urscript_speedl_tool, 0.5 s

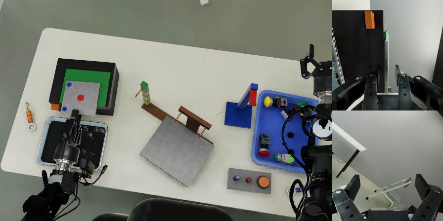R 481 841 488, 10 -14 99, 74 -65 -16, 87. L -304 1039 322, 14 3 99, 0 -100 3, 33. Camera 1154, 0 95 31, 100 0 0

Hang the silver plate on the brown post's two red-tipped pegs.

speedl(in_tool([0.000, 0.000, 0.000, 0.00, 0.00, 0.00]), a=5) # right
rq_move(0) # right
speedl(in_tool([-0.001, -0.001, 0.017, 0.00, 0.00, 0.02]), a=5) # left
rq_move(255) # left
